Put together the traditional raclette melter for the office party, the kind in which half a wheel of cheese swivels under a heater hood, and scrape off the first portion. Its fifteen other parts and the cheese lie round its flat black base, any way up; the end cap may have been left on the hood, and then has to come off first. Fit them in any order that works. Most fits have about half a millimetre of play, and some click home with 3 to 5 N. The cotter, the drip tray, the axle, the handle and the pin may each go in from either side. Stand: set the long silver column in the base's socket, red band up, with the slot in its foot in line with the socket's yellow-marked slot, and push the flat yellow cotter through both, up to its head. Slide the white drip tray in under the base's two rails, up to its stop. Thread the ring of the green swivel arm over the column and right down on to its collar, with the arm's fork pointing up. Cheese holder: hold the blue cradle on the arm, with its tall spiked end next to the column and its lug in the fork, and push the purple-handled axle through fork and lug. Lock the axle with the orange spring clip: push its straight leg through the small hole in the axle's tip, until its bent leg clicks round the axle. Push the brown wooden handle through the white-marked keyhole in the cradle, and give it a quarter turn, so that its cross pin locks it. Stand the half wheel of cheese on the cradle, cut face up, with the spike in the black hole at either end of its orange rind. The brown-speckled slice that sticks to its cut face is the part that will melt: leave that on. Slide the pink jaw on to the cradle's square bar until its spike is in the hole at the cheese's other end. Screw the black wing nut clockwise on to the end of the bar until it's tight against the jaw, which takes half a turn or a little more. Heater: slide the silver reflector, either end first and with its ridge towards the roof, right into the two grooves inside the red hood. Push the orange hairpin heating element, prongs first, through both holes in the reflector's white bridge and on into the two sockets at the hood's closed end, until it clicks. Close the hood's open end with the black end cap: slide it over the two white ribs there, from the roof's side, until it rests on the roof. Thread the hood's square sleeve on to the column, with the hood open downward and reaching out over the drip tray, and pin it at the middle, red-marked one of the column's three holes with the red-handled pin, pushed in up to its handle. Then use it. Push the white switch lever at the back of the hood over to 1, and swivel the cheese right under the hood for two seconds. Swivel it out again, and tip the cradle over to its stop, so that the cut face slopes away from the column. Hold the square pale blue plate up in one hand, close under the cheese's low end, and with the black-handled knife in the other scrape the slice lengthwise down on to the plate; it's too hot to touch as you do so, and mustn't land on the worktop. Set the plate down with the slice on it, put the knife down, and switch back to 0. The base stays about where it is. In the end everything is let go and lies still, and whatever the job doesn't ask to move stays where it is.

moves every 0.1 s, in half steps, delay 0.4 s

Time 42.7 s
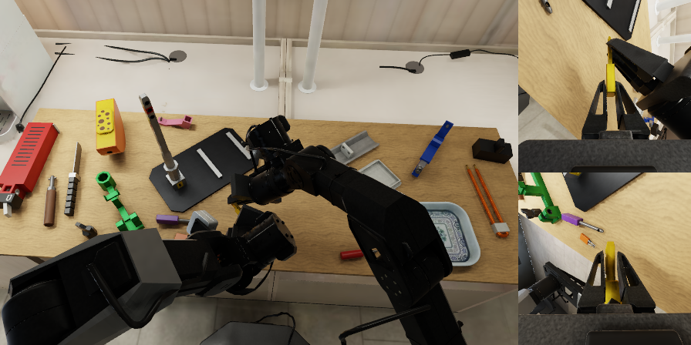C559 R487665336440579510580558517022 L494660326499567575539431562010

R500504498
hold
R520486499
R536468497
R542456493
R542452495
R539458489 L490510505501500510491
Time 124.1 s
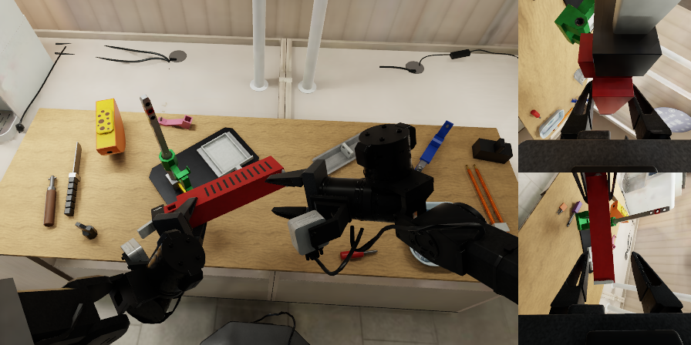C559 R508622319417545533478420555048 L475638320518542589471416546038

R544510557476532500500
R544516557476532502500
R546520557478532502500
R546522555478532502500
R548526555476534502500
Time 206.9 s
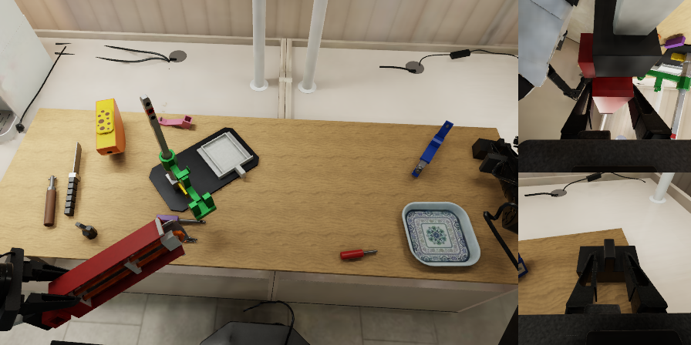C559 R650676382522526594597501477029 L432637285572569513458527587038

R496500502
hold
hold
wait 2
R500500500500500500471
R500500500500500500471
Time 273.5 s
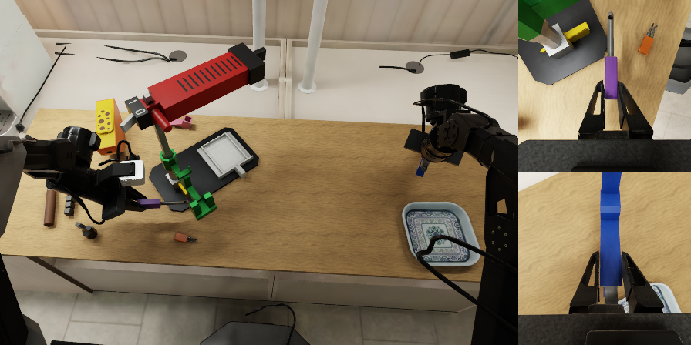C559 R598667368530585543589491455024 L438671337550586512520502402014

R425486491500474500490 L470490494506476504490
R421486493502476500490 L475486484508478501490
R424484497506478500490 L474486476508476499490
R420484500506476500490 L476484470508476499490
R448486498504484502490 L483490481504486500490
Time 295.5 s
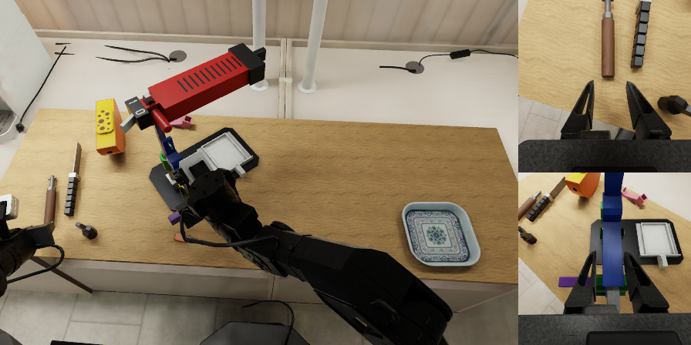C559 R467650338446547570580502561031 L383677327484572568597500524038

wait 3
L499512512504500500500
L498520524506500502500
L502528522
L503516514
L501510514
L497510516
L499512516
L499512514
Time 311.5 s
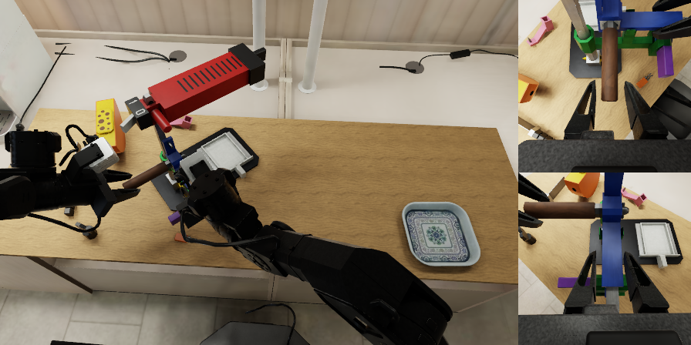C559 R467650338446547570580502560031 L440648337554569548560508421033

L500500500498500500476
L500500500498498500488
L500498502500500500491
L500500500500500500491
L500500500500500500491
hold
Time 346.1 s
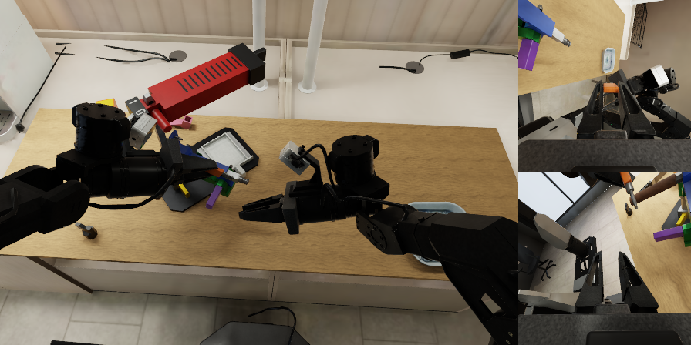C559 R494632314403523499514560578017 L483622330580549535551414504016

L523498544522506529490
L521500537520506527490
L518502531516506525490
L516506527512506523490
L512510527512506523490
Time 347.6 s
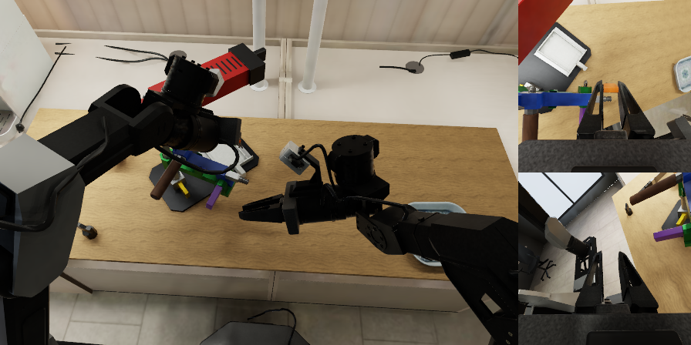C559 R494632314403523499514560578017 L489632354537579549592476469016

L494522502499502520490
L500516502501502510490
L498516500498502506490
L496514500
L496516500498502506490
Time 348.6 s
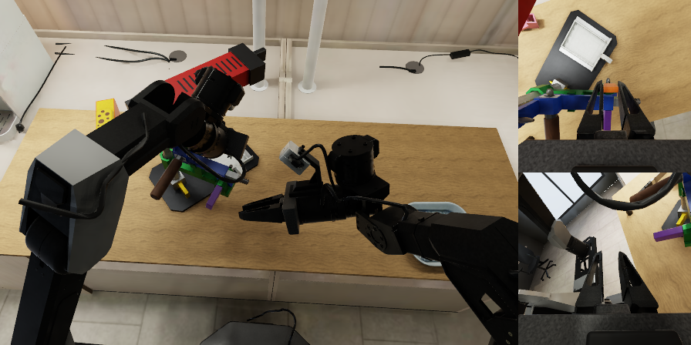C559 R494632314403523499514560578017 L486642355516587546594502465016

L502496500
L500496500
hold
hold
hold
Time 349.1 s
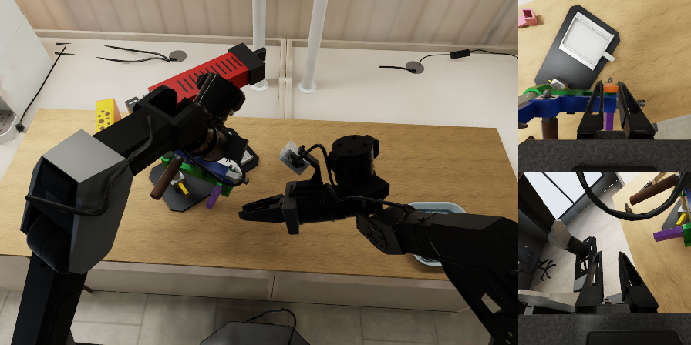C559 R494632314403523499514560578017 L485645355515588545594503465016

hold
L502502498500502506490
L504504496503502510490
L508502493505502510490
L508506493505502512490
L506506494503502512490
L508508493503504510490
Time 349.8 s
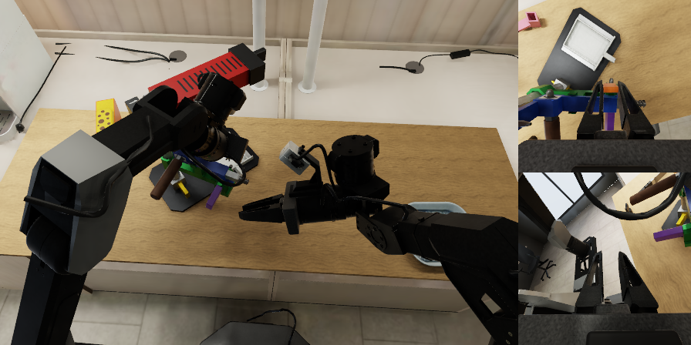C559 R494632314403523499514560578017 L485644355512587548593506465016

L508504495505504510490
L508502495505502510490
L508502495505502510490
L508504495505502510490
L502510498
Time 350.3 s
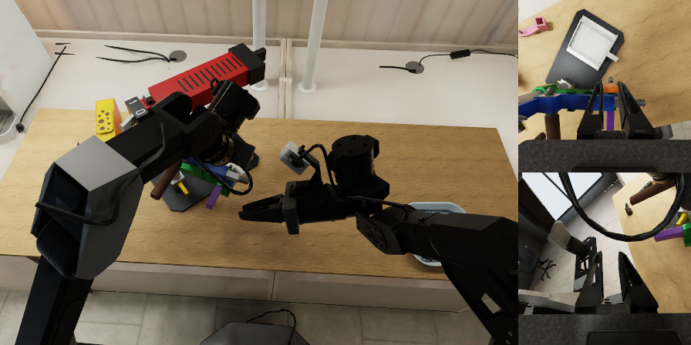C559 R494632314403523499514560578017 L487644354505586551591517463016

L496514500
L492512501
L494506500
hold
hold
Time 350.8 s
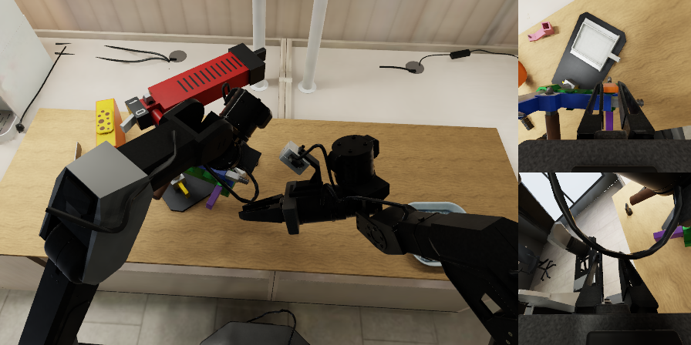C559 R494632314403523499514560578017 L488645353501584554590523462016

hold
hold
hold
hold
hold
hold
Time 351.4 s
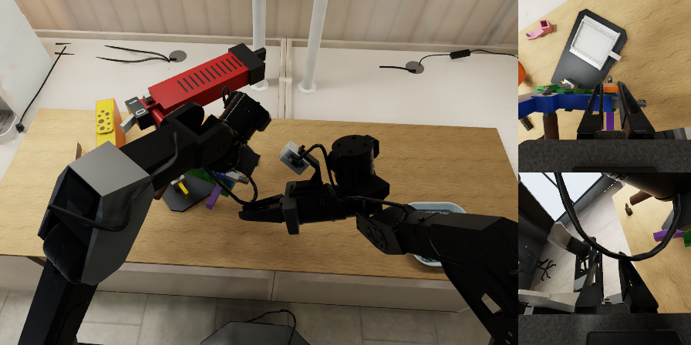C559 R494632314403523499514560578017 L487647353500584554590524462016

L504504500
L506508498
L502508498
L496508500
L498504500
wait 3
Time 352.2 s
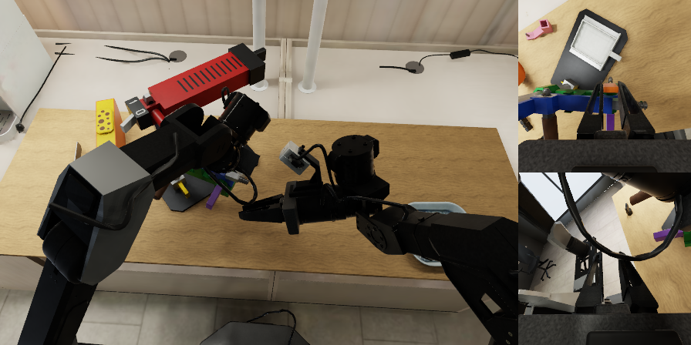C559 R494632314403523499514560578017 L487648353500584554590524463016

L500504500
L498506502
L498508500
L498508500
L498508500
L498508500
L498504500
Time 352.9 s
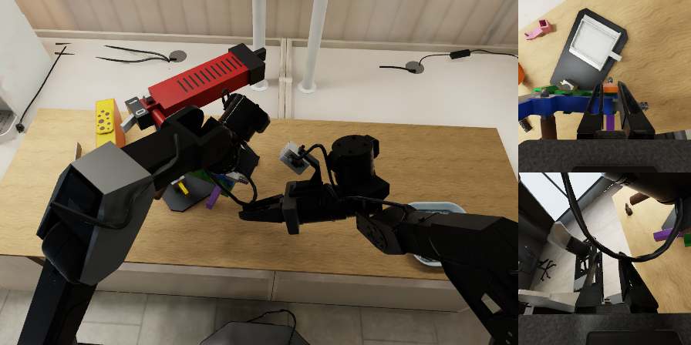C559 R494632314403523499514560578017 L487649353500584554590524463016

hold
hold
hold
L498504502
L498508502
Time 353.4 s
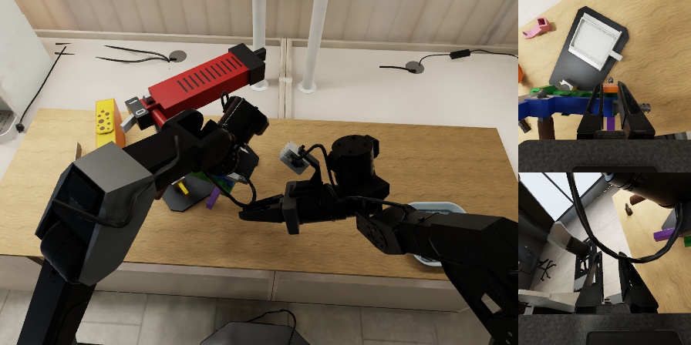C559 R494632314403523499514560578017 L487650353500584554590524463016

L498510500
L498510500
L498510500
L498512500
L498516500
L498520500
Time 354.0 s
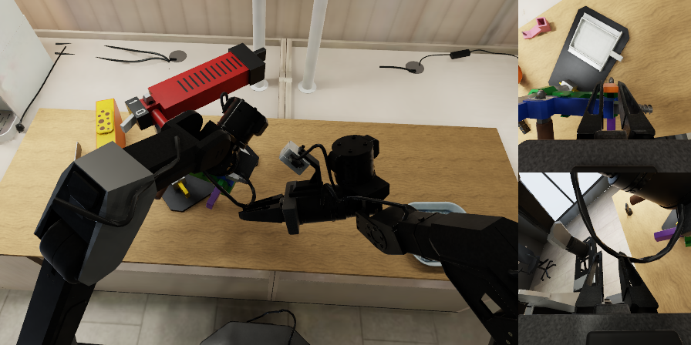C559 R494632314403523499514560578017 L486651354500584554590524463016

L496522500
L496522498
L498518498
L500510498
L498510498
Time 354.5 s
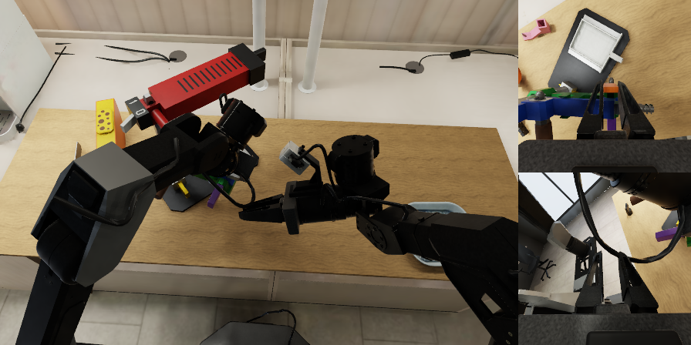C559 R494632314403523499514560578017 L486652354501584555590524463016

L498510498
L498510498
L498510498
L500510498
L500508498
L500508500
L500508500
L500506500
L500506500
L500506500
L500506498498500500514
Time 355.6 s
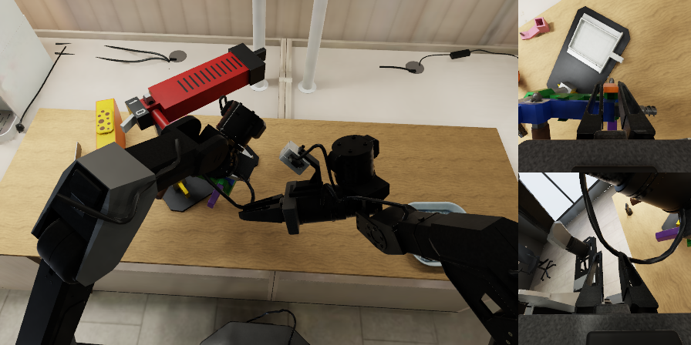C559 R494632314403523499514560578017 L486653355501584555590523463016

L500506498498500500512
L500504498498500500508
L500486502
L500484502
L500488502
L502492502
L502496502
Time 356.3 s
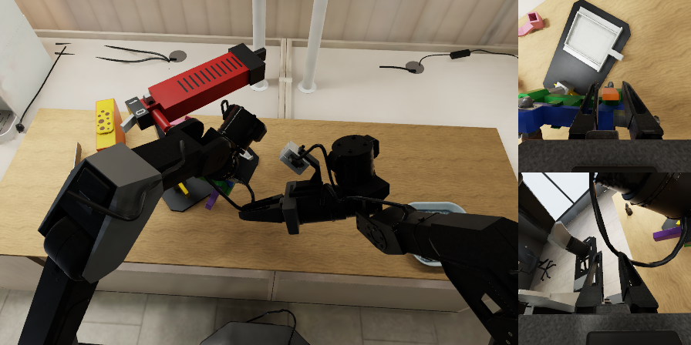C559 R494632314403523499514560578017 L486656354500585553589524462027

L503470484
L506444468502500500500
L505426464
L505426464504502496500
L488422469497506492500
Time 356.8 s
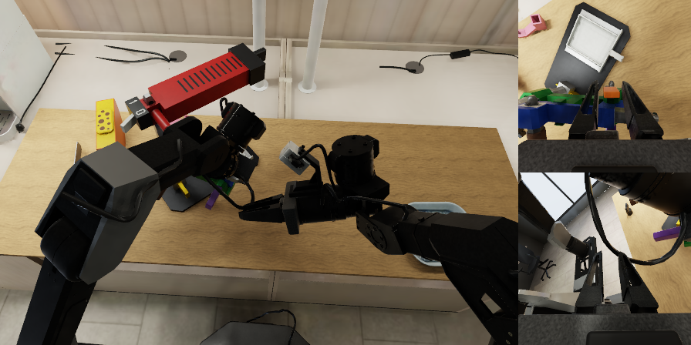C559 R494632314403523499514560578017 L486654354500585553590523462027

L476410474495508488500
L461392481497510482500
L453388483498512478500
L441390488500510476500
L437394488502512474500
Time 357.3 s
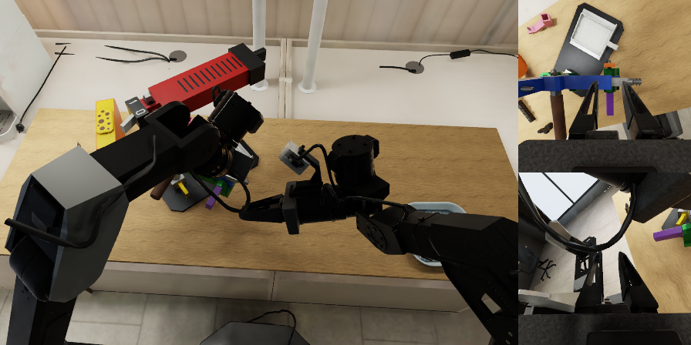C559 R494632314403523499514560578017 L485638345504586551589520459027

L425400495506510474500
L420404502508506473500
L421432516511498479500
L428456527511494485500
L434472527507494487500
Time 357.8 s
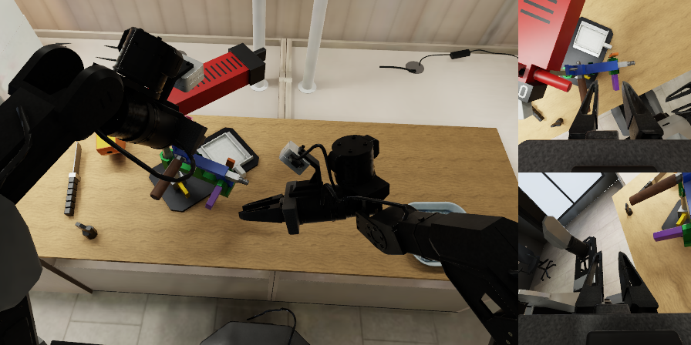C559 R494632314403523499514560578017 L473612341529583547585500447027

L457484519504496494500
L460500529504490498500
L457514541504488496500
L443520550504484496500
L458514533502490498500
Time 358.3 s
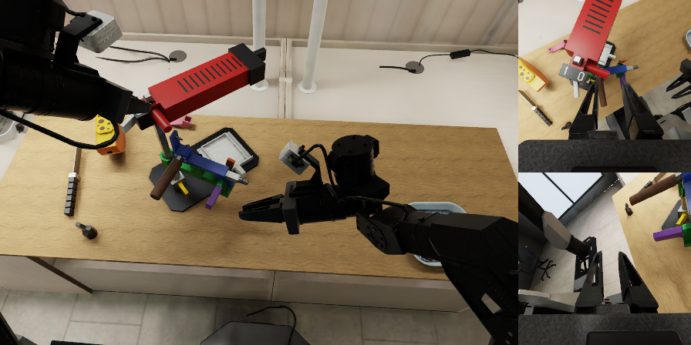C559 R494632314403523499514560578017 L456598344541574553585491447027

L464524533500488500500
L459534543500484500500
L451544548500480500500
L466532532498486500500
L470536528498488502500
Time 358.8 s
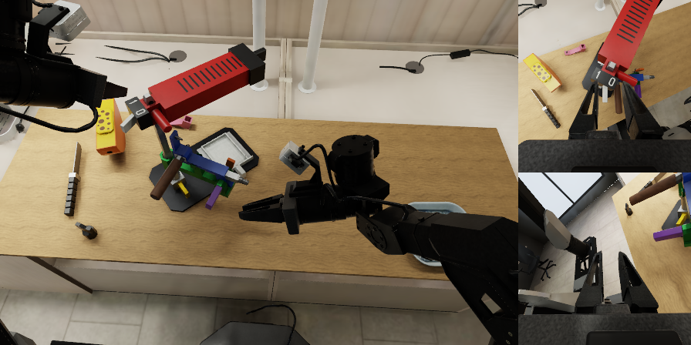C559 R494632314403523499514560578017 L445600353538571560589490456027

L464544537500484502500
L457554539498480502500
L472542526496486500500
L474544524496486500500
L466550530498482502500
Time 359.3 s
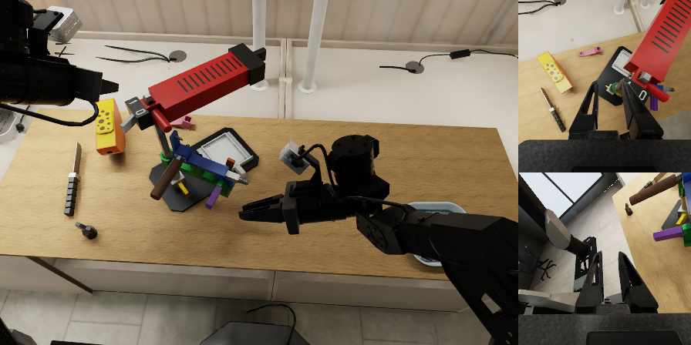C559 R494632314403523499514560578017 L436608363529570565594491468027

L460560531498480504500
L473548520496488502500
L477550516496488502500
L469556522498482502500
L465568522498478502500
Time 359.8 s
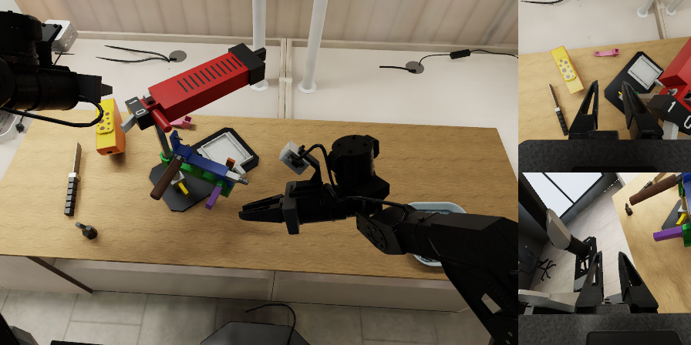C559 R494632314403523499514560578017 L427619371517571568598493483027

L477554514496486502500
L479556510496486502500
L471560514500482504500
L467570512498480504500
L478558506496486502500
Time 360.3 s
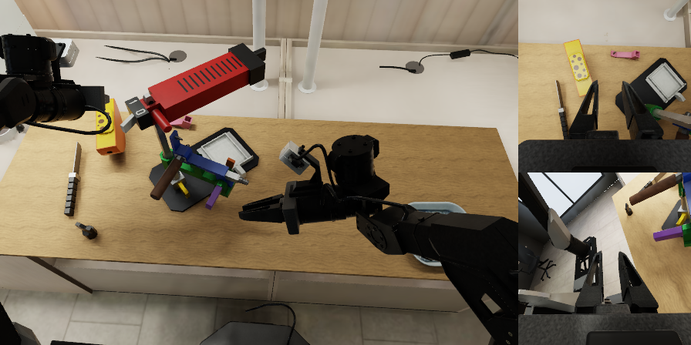C559 R494632314403523499514560578017 L421632375507573568600494496027

L480556503498486502500
L476556506500482502500
L476560504498484502500
L480558501496486502500
L484546503498490502500
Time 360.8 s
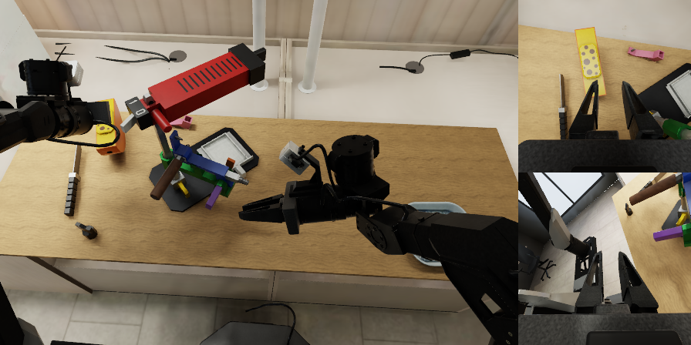C559 R494632314403523499514560578017 L415643378496572569600497509027

L490534505500494502500
L490528505500494502500
L492526503
L492522503500496500500
L492520503500494500500
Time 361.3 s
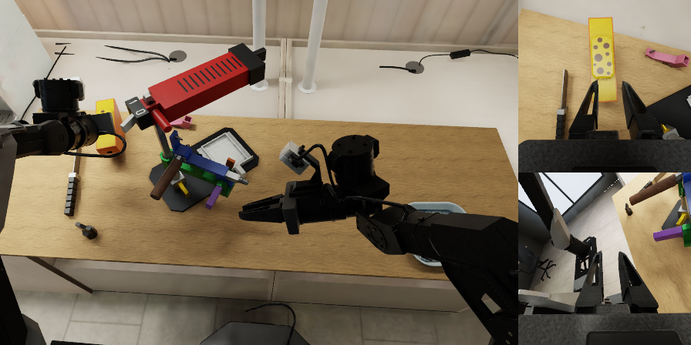C559 R494632314403523499514560578017 L410655379487571569598499520027

L492520503
L494520502498496502500
L494518502
L498510502
L500504500
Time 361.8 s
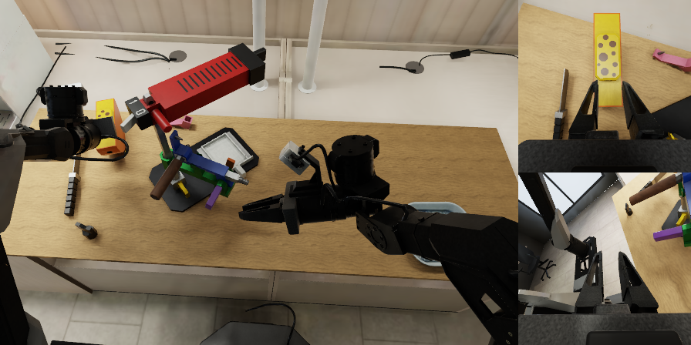C559 R494632314403523499514560578017 L409659380484571569597499524027

hold
hold
L500502500500498500537
L500502500500498500537
L500502500500500500522
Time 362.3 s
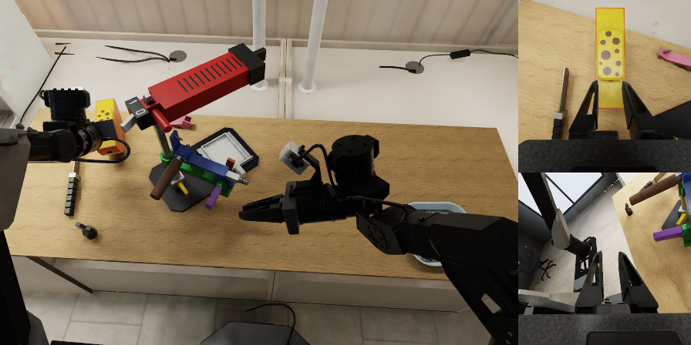C559 R494632314403523499514560578017 L408661380483572568597500525027

hold
hold
hold
hold
L497514518
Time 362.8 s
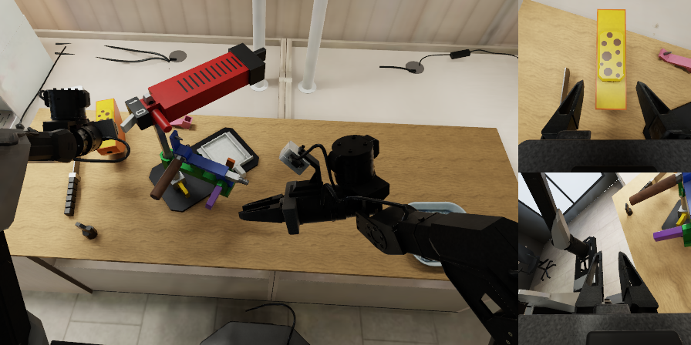C559 R494632314403523499514560578017 L408661381482571568597500526063

L495528536502502500500
L493538543
L490536535
L492524531
L495510518
L495508514
L495510514
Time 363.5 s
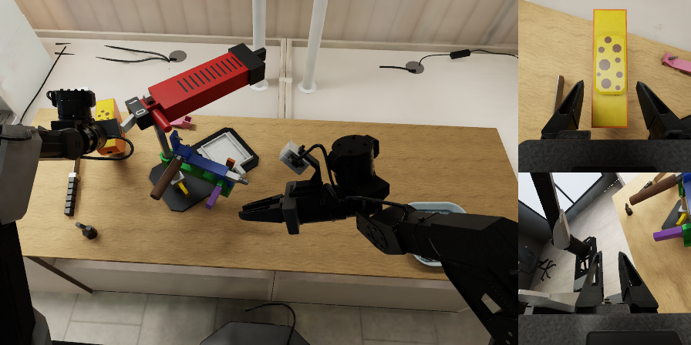C559 R494632314403523499514560578017 L407668387482571568597500525063

L495510516
L497512512
L497510512
L495508512
L495510512
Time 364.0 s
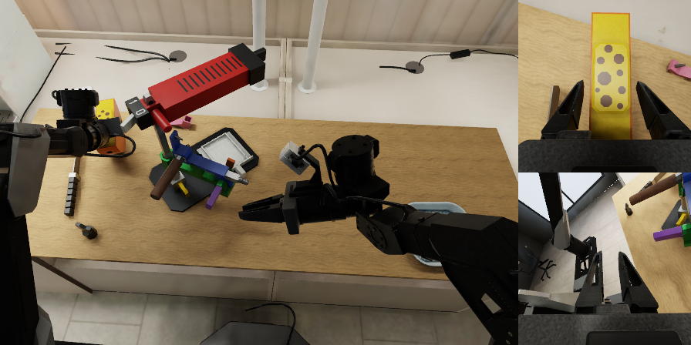C559 R494632314403523499514560578017 L406671391482571568597500525063

L497506508
L498502504
L498496502
L498496502
L498496502
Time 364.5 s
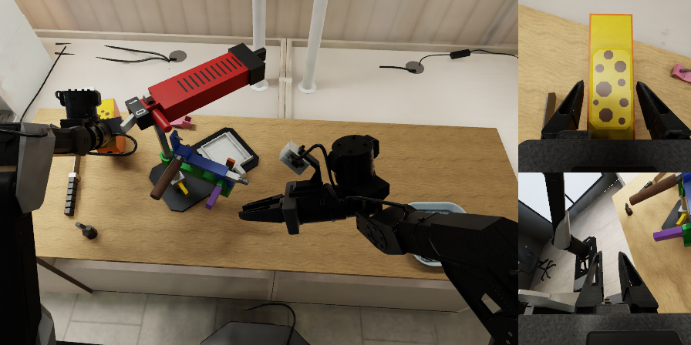C559 R494632314403523499514560578017 L406674393482571568597500525063

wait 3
L500500500500498500472
L500500500500498500472
L500500500500500500485
L502500500500500500491
L500500500500500500491
L500500500500500500491
